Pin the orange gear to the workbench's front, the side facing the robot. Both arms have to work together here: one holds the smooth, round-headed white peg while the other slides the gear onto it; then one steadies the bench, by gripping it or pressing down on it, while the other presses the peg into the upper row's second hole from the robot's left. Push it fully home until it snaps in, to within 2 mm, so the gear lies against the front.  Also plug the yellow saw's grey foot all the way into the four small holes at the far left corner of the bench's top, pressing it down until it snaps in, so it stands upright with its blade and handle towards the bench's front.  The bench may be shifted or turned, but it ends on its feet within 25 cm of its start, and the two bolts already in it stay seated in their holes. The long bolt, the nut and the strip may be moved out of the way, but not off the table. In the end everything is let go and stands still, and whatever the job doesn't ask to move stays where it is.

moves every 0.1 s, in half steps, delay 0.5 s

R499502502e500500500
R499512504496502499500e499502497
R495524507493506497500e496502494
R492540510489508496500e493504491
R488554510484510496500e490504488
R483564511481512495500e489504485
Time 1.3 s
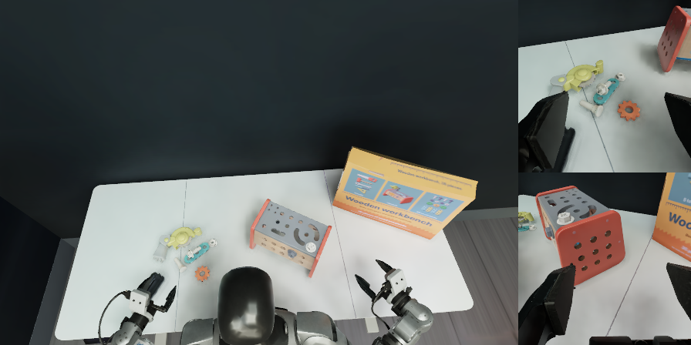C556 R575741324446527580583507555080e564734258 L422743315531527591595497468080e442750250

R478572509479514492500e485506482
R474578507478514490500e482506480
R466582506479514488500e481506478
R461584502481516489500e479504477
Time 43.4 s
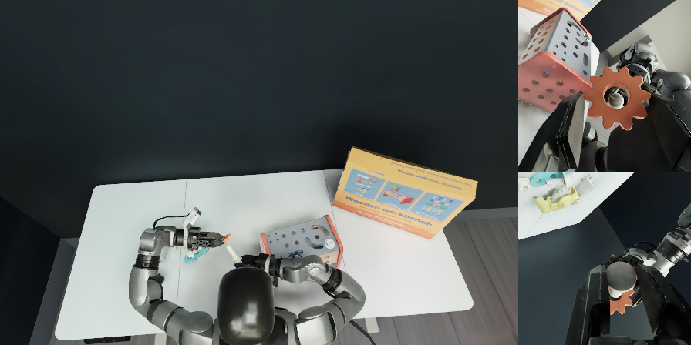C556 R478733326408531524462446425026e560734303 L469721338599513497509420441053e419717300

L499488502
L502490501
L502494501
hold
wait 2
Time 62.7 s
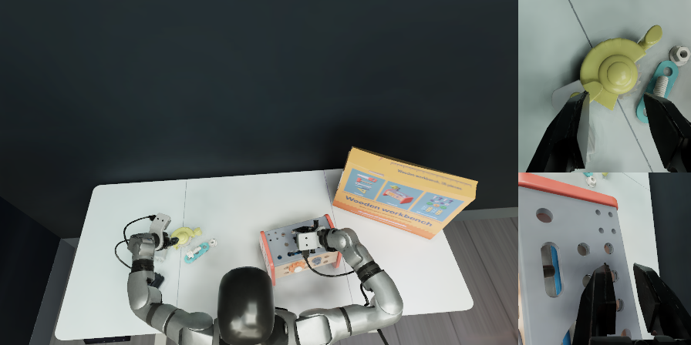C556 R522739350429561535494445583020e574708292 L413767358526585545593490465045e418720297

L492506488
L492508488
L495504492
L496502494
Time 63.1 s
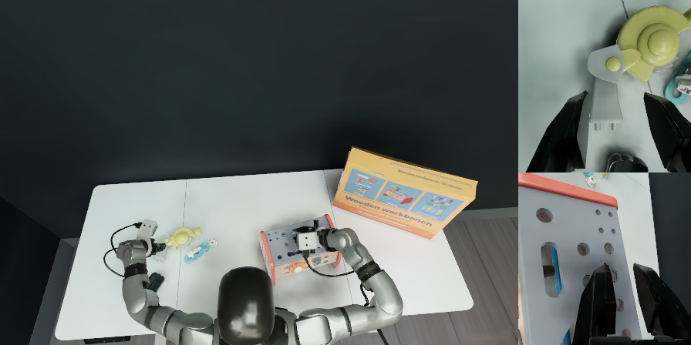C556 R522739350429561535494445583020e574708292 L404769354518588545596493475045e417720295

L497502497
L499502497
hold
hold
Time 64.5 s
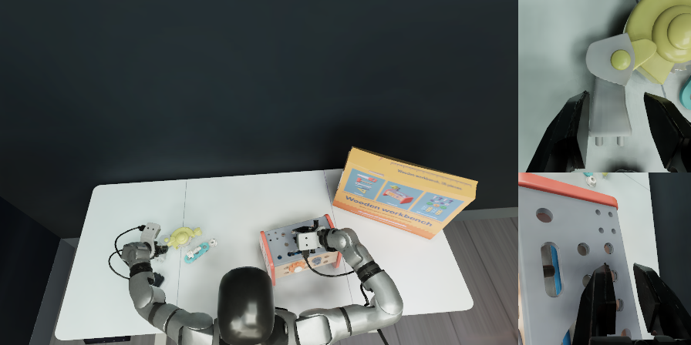C556 R522739350429561535494445583020e574708292 L404778355518589543596492475045e420724299

L504496506
L502496505
L502496505502500501460
L502498505500500500460
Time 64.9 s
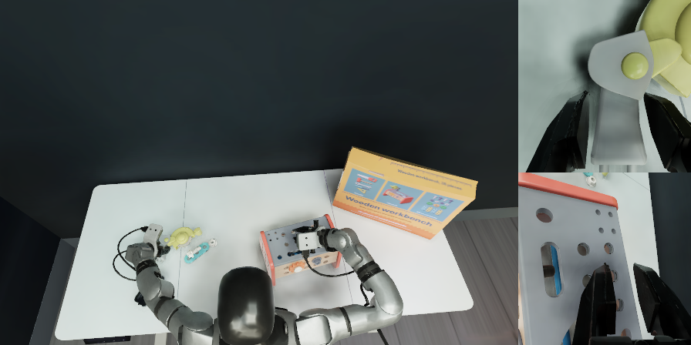C556 R522739350429561535494445583020e574708292 L404784357517589543597494476045e424726304

L505498504501502498466
L502500501501500498466
L499498502502500501466
hold
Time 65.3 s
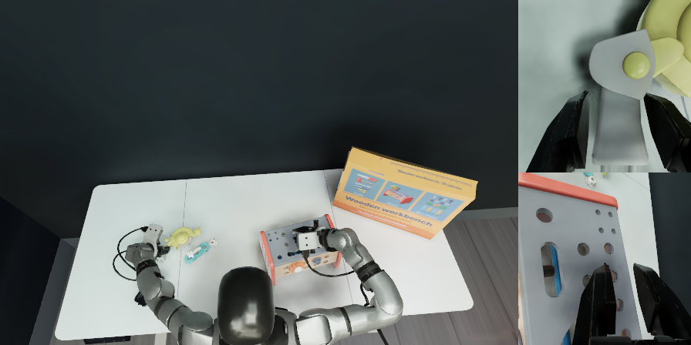C556 R522739350429561535494445583020e574708292 L404784357516589543597494476034e424726304

hold
L499464491
L500424487501500496490
L526422493513510488490
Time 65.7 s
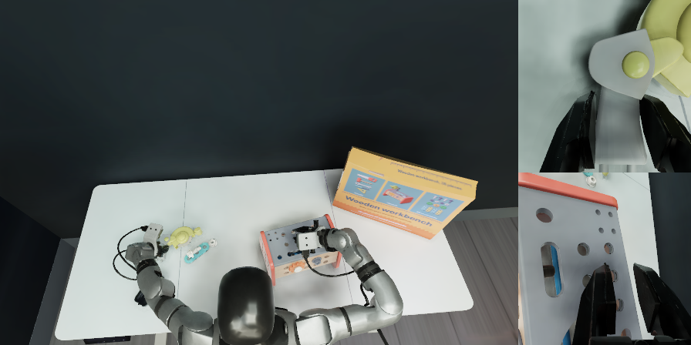C556 R522739350429561535494445583020e574708292 L404783357517588544597494475034e425726304

L568454502522520474490
L575472505532522467490
L574470513536522467490
L571468516538520467490
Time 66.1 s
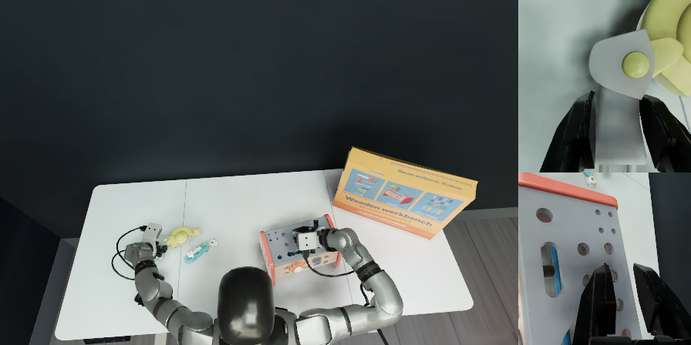C556 R522739350429561535494445583020e574708292 L401778355514589544597496477034e422725300

L569468515540520468490
L568466513540520468490
L569466511538520467490
L571460510537520469490
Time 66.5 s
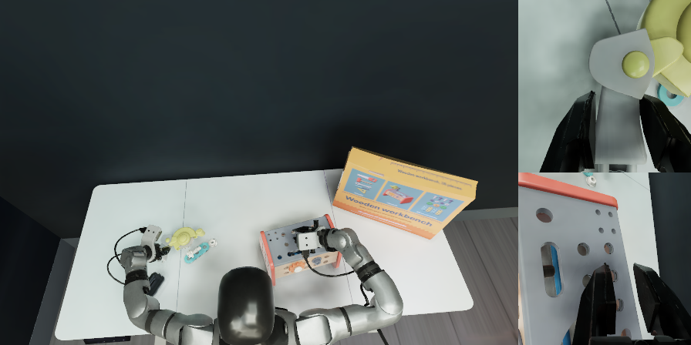C556 R522739350429561535494445583020e574708292 L410774353530582549593486467034e417724292

L572458508537518471490
L576452507537518471490
L580450504535518470490
L552458504525512479490
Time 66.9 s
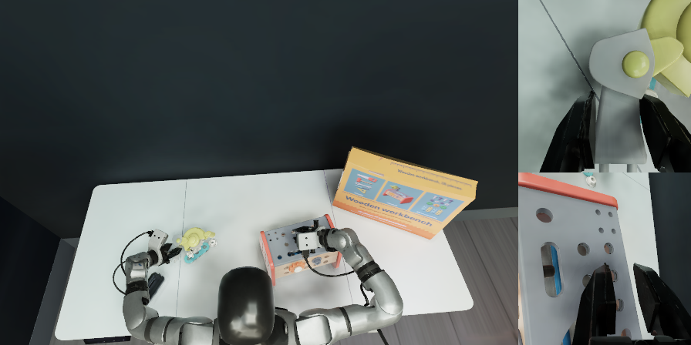C556 R522739350429561535494445583020e574708292 L422772353550564558585477452034e416728286

L552456504523510479490
L559454503524512477490
L559458501523512479490
L558454500522510481490
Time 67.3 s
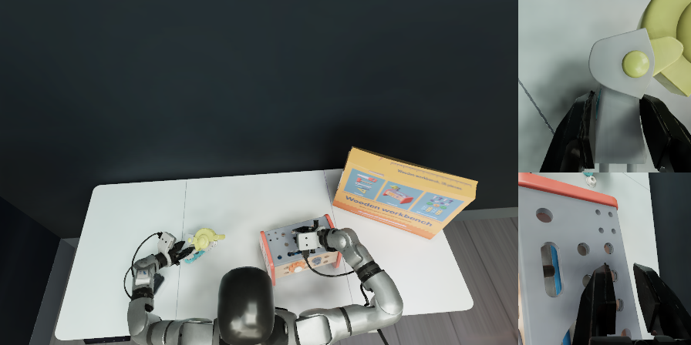C556 R522739350429561535494445583020e574708292 L436767354568541561573473437034e417733283

L562450500523510479490
L566448499523512479490
L579438500526514476490
L594430499529516473490
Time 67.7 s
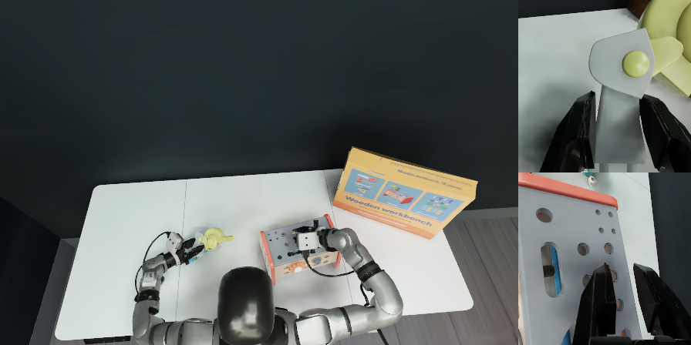C556 R522739350429561535494445583020e574708292 L445762354575528560566473430034e419736282

L611416499531518469490
L614408498533518470490
L615408496532518471490
L615410494531518473490
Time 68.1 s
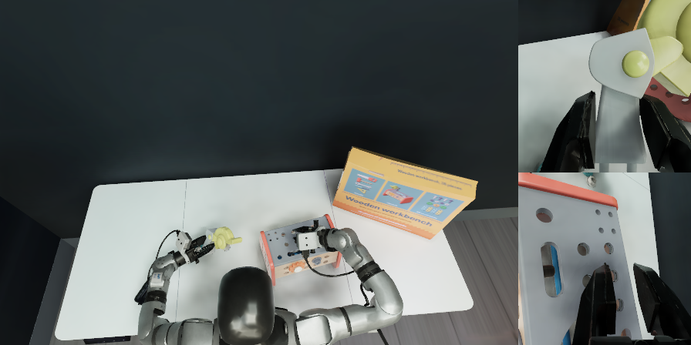C556 R522739350429561535494445583020e574708292 L456756353582513556558475422034e421740282

L615416494531518475490
L614418492531518475490
L614418492531518473490
L611420495529518474490
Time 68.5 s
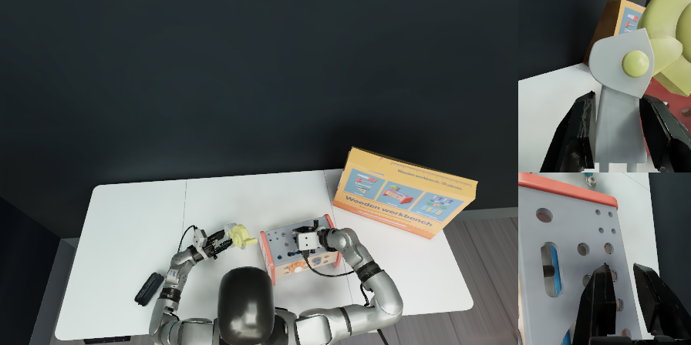C556 R522739350429561535494445583020e574708292 L477742354588487546543480412034e428745286

L572450495519512484490
L532478495511504493490
L506492496
L507488494
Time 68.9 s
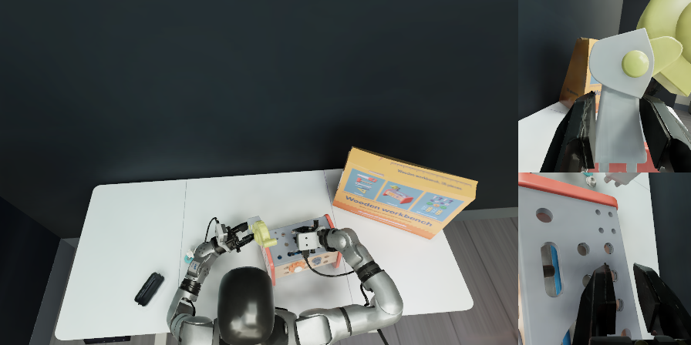C556 R522739350429561535494445583020e574708292 L498728353588465532531490405034e438749294

L507488494
L505488493
L504488495
L501492496
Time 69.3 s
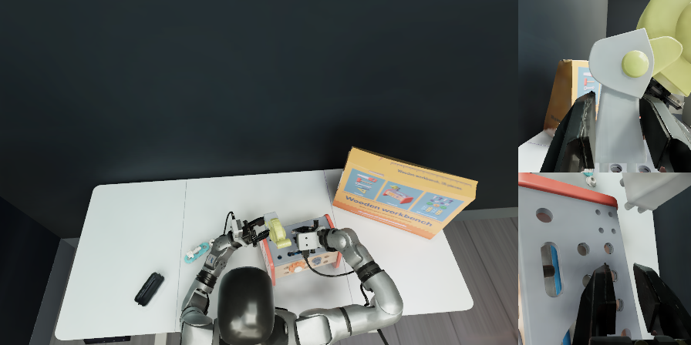C556 R522739350429561535494445583020e574708292 L506723353587458526527495404034e445750299

L501494498
L501496498
hold
hold
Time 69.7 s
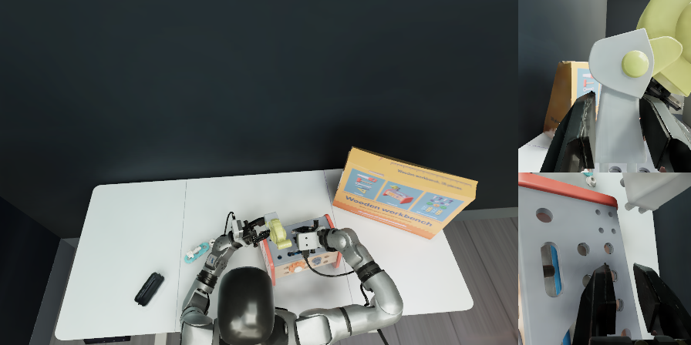C556 R522739350429561535494445583020e574708292 L506723353587458525526496404034e446750299

hold
R497508501500500500493 L502518501
R496518500500500500493 L504536501502500501490
R495526502500500500491 L504552501504500501490
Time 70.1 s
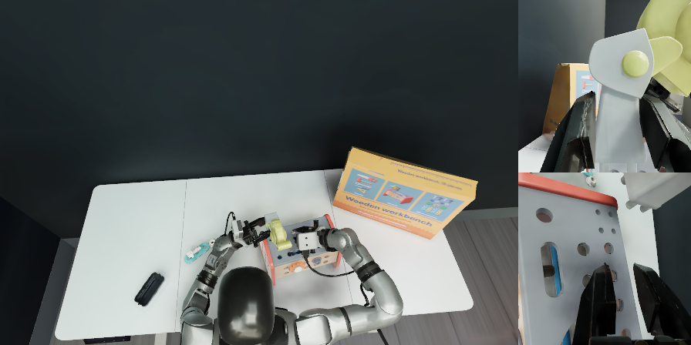C556 R522739350429561535494445583020e574709292 L507722352587457525526497403034e446750299

R495528502500502500494 L504562500
R495528502500502500495 L503550497
R497528501 L501536498
R497530501 L501526496
R500530500 L501524496
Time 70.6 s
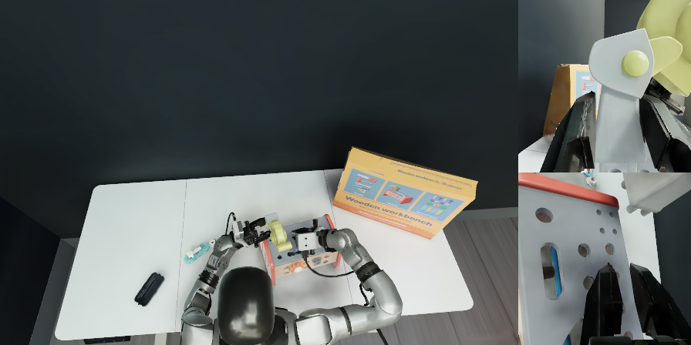C556 R521741351428561535494445583011e574710292 L507725353586456524526499403034e448750299

R500520500 L501528496
R501510498 L503532499
R501508498 L504540500493502506490
R501508498 L504544501490500509490
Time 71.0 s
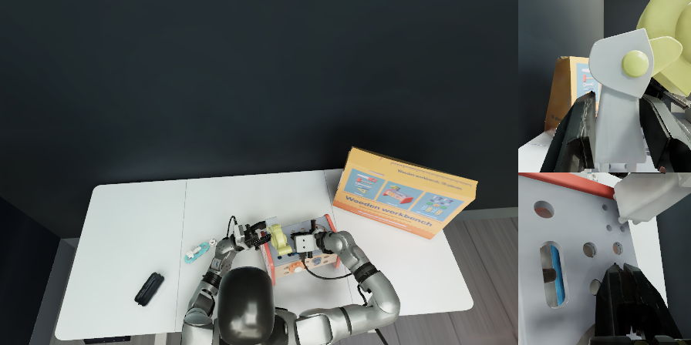C556 R520745351429560536495445583003e574712292 L507730353587456524526500404034e450751298

R501508498 L504534500493500508490
R500508496 L504538501490500509490
R501508496 L504540501490500509490
R501508496 L504544501488500510490
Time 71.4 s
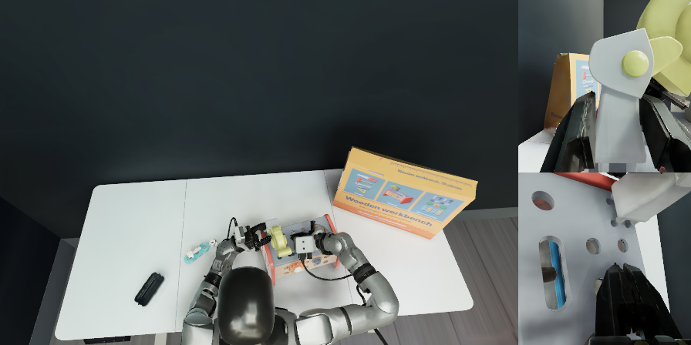C556 R520747351428560536495444583003e574714292 L507733353587456523526500403034e451752298

R501508496 L504540501488500508490
R501506498 L504544501485500511490
R501506498 L504548501485500511490
R501506498 L506550502484502513490
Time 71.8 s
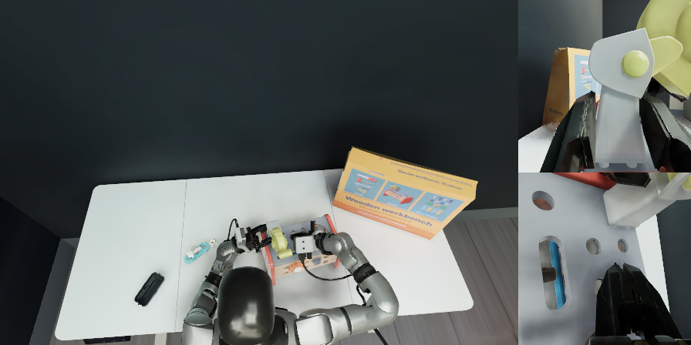C556 R520747351428559536495444583002e574714292 L508736352588457523525500403034e451752298

R501506498 L505554504484500513490
R501506498 L505558504482500515490
R501506496 L505560504481500516490
R501506496 L505560504479500516490
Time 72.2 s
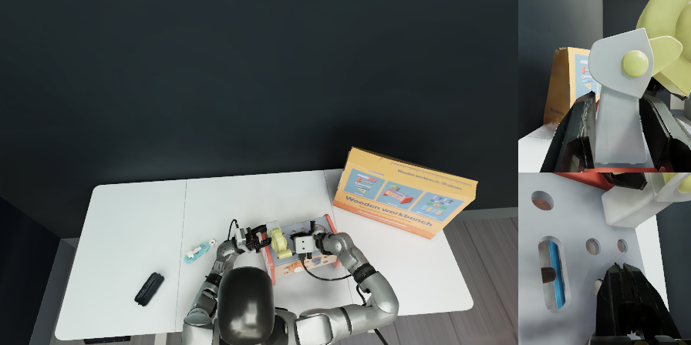C556 R520747351428559537495443582002e574714292 L508736352587457523526500403034e452752298

R501506496 L503560503479500516490
R501506496 L503560503479500516490
R501506496 L503560503479500516490
R501506496 L503560503481500516490
